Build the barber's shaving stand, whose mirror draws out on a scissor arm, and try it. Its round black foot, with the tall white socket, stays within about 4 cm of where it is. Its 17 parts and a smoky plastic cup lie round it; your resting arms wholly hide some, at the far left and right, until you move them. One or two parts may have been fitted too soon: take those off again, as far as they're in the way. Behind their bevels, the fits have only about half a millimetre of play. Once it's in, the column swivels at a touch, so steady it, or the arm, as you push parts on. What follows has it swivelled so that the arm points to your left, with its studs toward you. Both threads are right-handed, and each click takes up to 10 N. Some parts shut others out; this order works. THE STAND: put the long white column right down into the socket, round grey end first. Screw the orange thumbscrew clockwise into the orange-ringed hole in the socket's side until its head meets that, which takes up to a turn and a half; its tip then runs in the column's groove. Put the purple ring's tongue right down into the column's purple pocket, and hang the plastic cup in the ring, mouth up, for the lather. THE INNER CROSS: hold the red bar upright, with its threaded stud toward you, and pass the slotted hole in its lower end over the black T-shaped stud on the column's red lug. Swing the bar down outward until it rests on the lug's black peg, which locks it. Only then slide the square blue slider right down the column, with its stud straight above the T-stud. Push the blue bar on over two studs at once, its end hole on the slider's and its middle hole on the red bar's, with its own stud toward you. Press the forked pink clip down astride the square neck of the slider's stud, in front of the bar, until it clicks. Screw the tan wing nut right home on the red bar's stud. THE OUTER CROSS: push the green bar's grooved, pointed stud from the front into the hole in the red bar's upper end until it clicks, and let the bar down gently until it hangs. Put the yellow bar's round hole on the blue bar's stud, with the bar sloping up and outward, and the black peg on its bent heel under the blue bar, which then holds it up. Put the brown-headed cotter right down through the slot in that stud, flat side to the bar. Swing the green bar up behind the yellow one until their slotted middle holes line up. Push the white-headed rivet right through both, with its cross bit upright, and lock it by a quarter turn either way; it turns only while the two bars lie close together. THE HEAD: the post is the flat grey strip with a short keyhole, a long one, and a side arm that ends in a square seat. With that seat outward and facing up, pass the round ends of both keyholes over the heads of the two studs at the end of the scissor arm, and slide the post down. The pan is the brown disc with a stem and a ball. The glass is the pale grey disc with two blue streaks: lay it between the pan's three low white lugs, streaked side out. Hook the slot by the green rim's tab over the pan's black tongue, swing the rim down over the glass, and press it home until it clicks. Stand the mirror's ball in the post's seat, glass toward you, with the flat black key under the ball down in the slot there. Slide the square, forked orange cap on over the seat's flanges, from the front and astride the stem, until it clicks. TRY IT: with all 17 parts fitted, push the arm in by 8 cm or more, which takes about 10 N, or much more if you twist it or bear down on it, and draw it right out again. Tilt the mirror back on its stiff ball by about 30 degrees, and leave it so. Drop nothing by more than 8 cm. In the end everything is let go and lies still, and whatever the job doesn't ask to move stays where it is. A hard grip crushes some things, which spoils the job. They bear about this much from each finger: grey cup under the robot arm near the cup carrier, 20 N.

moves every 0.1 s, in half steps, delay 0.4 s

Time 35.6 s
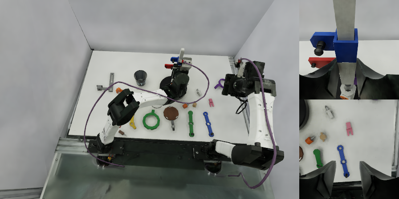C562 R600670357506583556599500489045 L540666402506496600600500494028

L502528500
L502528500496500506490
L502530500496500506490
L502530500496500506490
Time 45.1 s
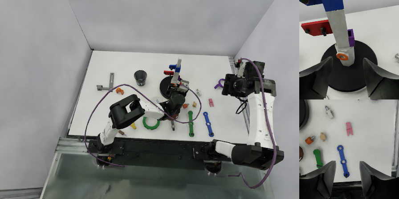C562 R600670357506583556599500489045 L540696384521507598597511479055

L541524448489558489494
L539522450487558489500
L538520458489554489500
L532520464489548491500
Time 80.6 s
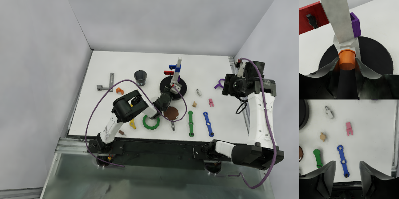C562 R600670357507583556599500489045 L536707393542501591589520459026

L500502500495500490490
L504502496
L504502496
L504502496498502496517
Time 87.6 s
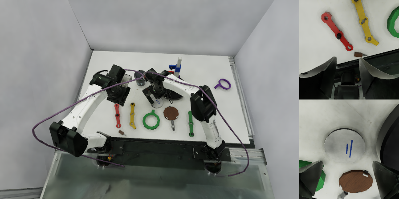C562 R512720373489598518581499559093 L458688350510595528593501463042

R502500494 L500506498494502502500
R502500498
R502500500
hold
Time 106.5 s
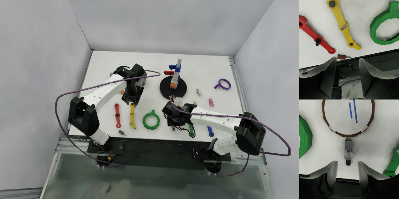C562 R535717332497592538600500509039 L476698353505599509595498469042

L570552502482484503500
L568550502482486503500
L550538497486488503500
L540534496488490503500
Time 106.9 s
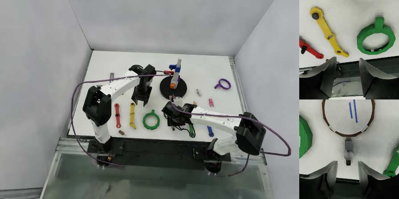C562 R535717332497592538600500509039 L487705357501600502597500474042

L532528494490490501500
L534526496490492501500
L532530494488492503500
L526528493488494503500
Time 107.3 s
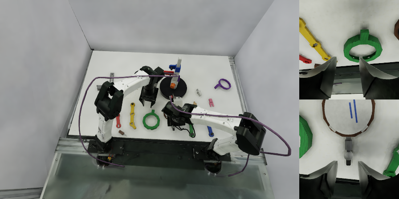C562 R535717332497592538600500509039 L496711358499600497597500478042

L522524491488494503500
L517522489490494503500
L518520491490494503500
L516520491490494503500
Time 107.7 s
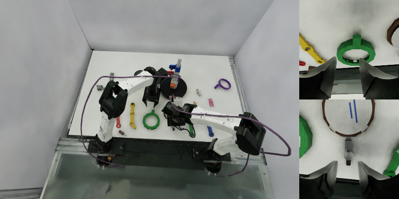C562 R535717332497592538600500509039 L501714359499600496598500480042

L514520491490494503500
L507518490490496503500
L505514490492496502500
L503512490492496502500
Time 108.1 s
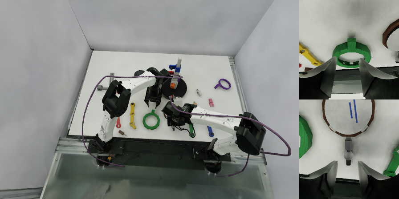C562 R535717332497592538600500509039 L503716359499600494598500481042

L503510490492496502500
L503510490492496502500
L501510490492498502500
L499510490492498502500
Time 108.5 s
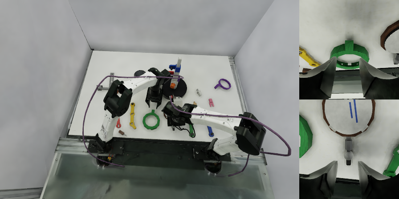C562 R535717332496592538600500509039 L504717359499600494598500482042

L500508492494498502500
L498502494
L498498496
L498496496
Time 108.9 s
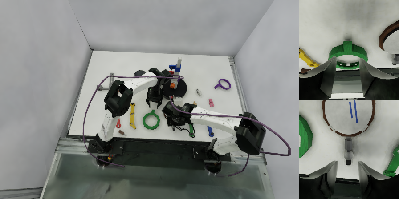C562 R535717332496592538600500509039 L505718359499600493598500482042

L498496498
hold
hold
hold
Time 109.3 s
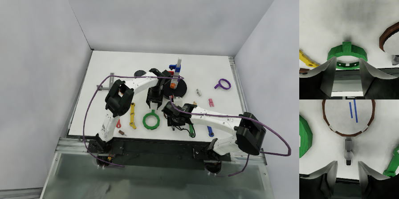C562 R535717332496592538600500509039 L505719358499600491599500483042

L498516498
L498528498
L498538496
L496544494
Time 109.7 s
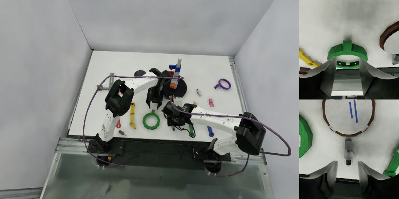C562 R535717332496592538600500509039 L505719358498600490599500483042

L496544492
L496540494
L496540494
L496538494
L496540494
L496536494
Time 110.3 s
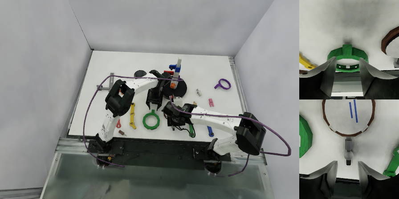C562 R535717332496592538600500509039 L505722357498600490599500483042

L496530494
L496522494
L494518494
L492518494
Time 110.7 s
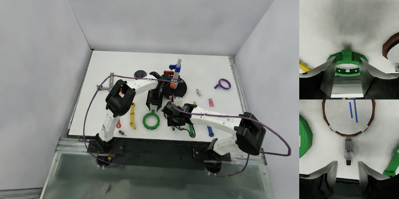C562 R535717332496592538600500509039 L505725357499600491599500483042

L494516494
L496510498
L500504500
hold
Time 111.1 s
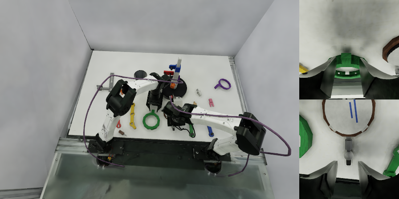C562 R535717332496592538600500509039 L505727357499600491599500483042

hold
L498500500500502500460
L498500498500502500460
L498500500500502500472
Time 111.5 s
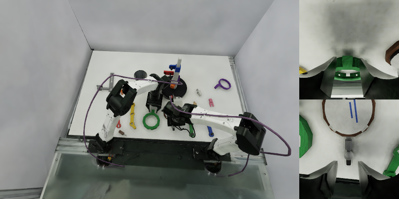C562 R535717332496592538600500509039 L505728357498600490599500483042

L498500500500502500484
L498500500500502500484
L498500500500502500484
hold
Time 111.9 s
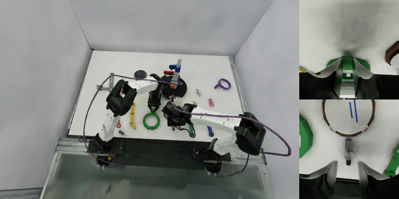C562 R535717332496592538600500509039 L505729357498600490599500483017

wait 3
L496478500
L494456500500500500490
R499522510 L480440505
R499540518 L468428510
R497544520 L475428513504498496490
R501542518 L471426520508498494490
R509536514 L469432522508498494490
R511532511 L469440518508500494490
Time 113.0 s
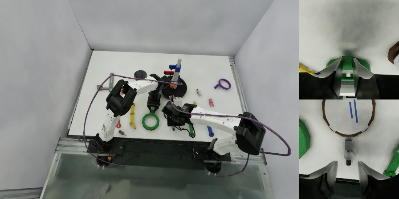C562 R535718333497592538600500509039 L503728355496599488598502482018

R513532509 L469448514506500496490
R514530507 L470454510
R516526503 L476460505
R516526503 L482466505
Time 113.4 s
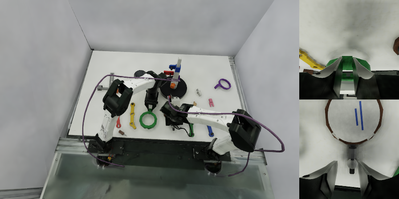C562 R533722335496592539600501510039 L499723356497599488599501483018

R516530503 L486468505
R516534505 L490470505
R516536507 L490470505
R516530505 L490470505
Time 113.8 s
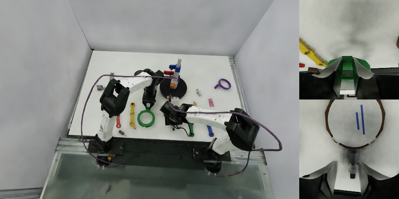C562 R532724336495592539600501510039 L497720358498599489598500482018

R516524503 L492472504
R516518499 L494480504
R518516499 L498490502
R520518497
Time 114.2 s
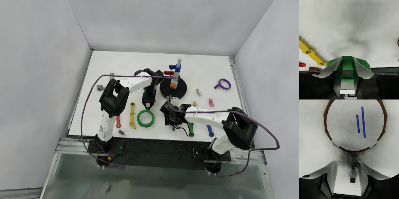C562 R532726337495592539600501510039 L496719358498599489598500482018

R520518497 L502502502
R518514497 L504502504
R508506500 L504502504
L504502504
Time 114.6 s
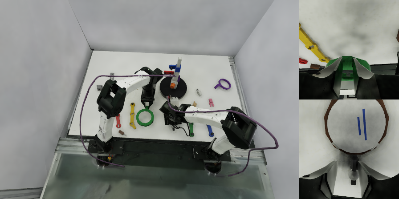C562 R532727337495592539599501510039 L495716358499600490599499483018

L504502504
L504502504
L504502504
L504502504
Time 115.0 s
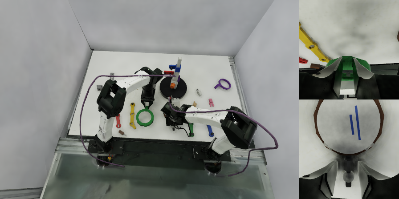C562 R534729337496592538600500509039 L495716357499599490599500483018

L502502504
L502504502
L502504502
L500504500
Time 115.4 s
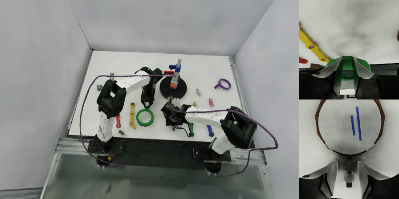C562 R534729337496592538600500509039 L495716358499599490599499483018

L500504502
L500506500
L500506500
L500506500
L500504500
hold
R502500500500498500461
R502500500500498498461
R500500500500498500474
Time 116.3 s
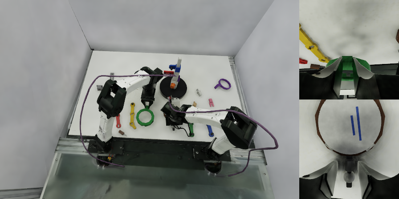C562 R534729337496592538600500509039 L495716358499600490599499483018

R500498500500500500486
R500498500500500500486
R500498500500500500486
hold
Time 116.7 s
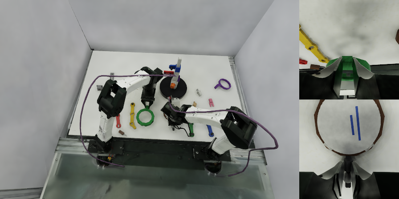C562 R534729337496592538600500509015 L495716358499600490599499483018

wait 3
R500492498
R500486498
R498478494500494500490
R495468488500490500490
R489470483502482502490
R481472477504476504490
R475480475506470506490
R476488469506466504490
R480494467506466502490
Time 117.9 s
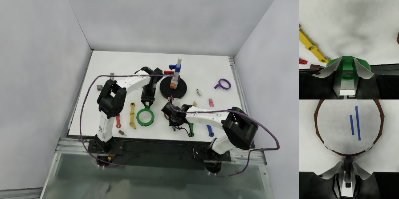C562 R536728336497593537599499511015 L495716358499600490599499483018

R478496469506466504490
R472494473506468506490
R473492479506472508490
R473492483506476508490
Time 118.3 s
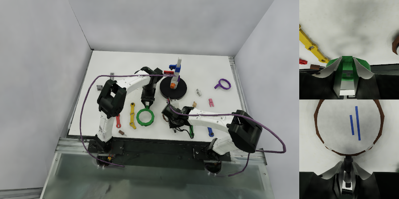C562 R534726333493593537598499522015 L495716358499600490599499483018

R473492485506478508490
R473492485506478508490
R473494483507478510490
R475492487507482510490
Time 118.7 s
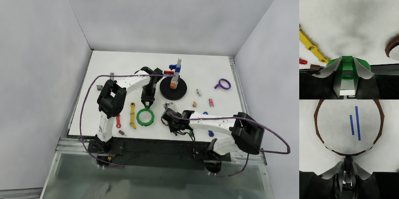C562 R534726327488593535593498537015 L495716358499600490599499483018

R478492493507488510490
R478490499507492510490
R478492501504494508490
R480492501504496508490
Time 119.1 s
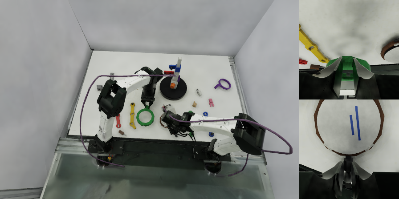C562 R533726325485593535589497546015 L495716358499600490599499483018

R480492501504496508490
R480494501504498508490
R486494503502498506490
R492496502
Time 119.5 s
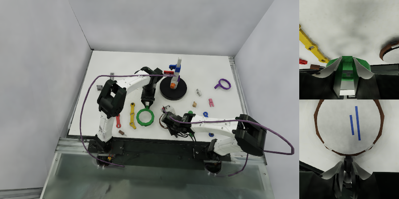C562 R533726324483592535587498549015 L495716358499600490599499483018

R496498502
hold
hold
hold
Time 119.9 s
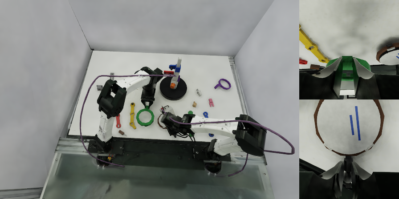C562 R531725324480591536587499550015 L495716358499600490599499483018

L508502500496492498490
L518504497494484498490
L530506496488470497490
L542506496484458497490
L554500497482450493490
L560494499481444491490
L562490497479442491490
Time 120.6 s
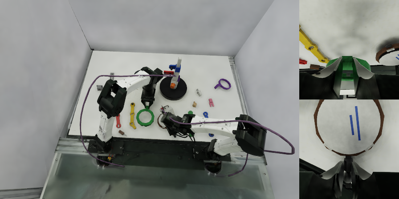C562 R530725324479591536586500550015 L495717358498599489599500485018

L562490497479440491490
L560490497477440491490
L560490497477440491490
L560492501477442491490
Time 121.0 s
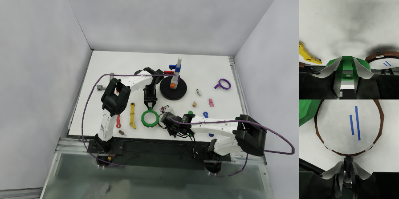C562 R530725324479591536586500550015 L499720357500599483600500500018

L558494505481446491490
L550494507485456491490
L541498510491468490490
L531502508493478490490
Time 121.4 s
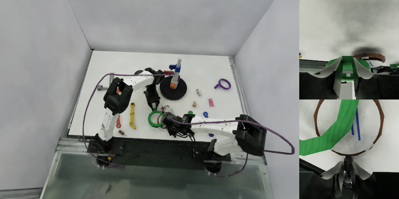C562 R530725324479591536586500550015 L506721356507596474596500527018

L524508507496484492490
L518514505494488494490
L514518501494490496490
L512518499494490496490
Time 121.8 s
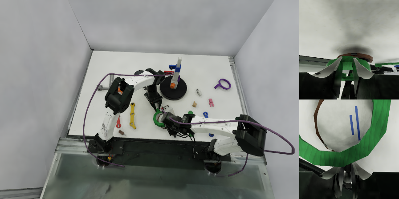C562 R530725324479591536586500550015 L511722356513595471591501542018

L510512499494490496490
L510504499494492494490
L512500499494492494490
L510498499494492494490
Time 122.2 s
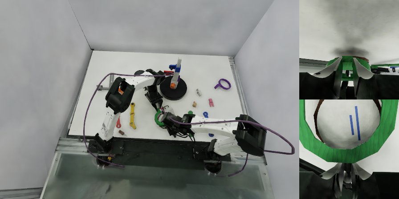C562 R530725324479591536586500550015 L512724357514595472590500544018

L510498499494492496490
L508498498494492496490
L508500498494494496490
L506498500496496498490
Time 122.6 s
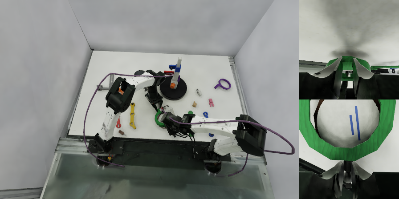C562 R530725324479591536586500550015 L512725357515595472589499545018

hold
hold
L500496502
L500496502
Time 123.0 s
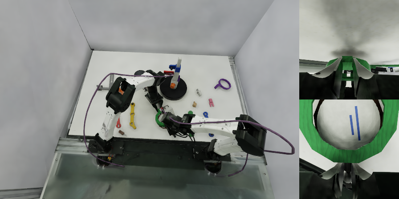C562 R530725324479591536586500550015 L513725356517594470588499547018

L500496502
L500496502
L500496502
L500496502
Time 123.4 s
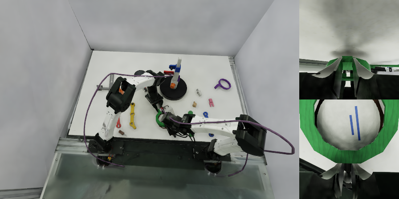C562 R530725324479591536586500550015 L513725356517594469588500548018

L500496502
L500496502
L500496502
L500496502
L500496502
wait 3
L500504500
L500510496500498500490
L500512496
L500512496
L500512496
L500512494
L498510494
L498510494
L498506494
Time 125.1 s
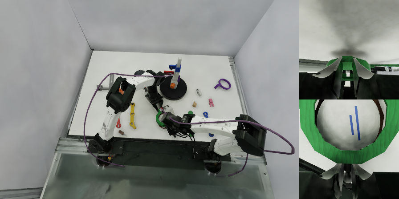C562 R530725324479591536586500550015 L513725356517594469588499548018

hold
hold
hold
hold
